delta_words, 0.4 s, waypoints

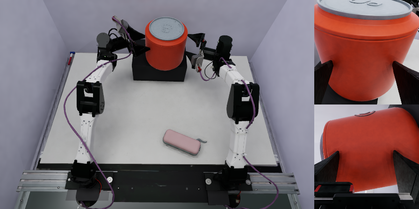R 173 704 774, -93 6 36, -1 98 -19, 93. L -38 679 763, 95 -20 24, 23 -7 -97, 93. Camera 942, 2 86 51, 100 -3 0

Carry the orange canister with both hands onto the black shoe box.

R right 30 up 11 away 7 tipnear 1 ccw 3 tipleft 1 L left 38 down 6 near 4 tipnear 2 tipleft 2
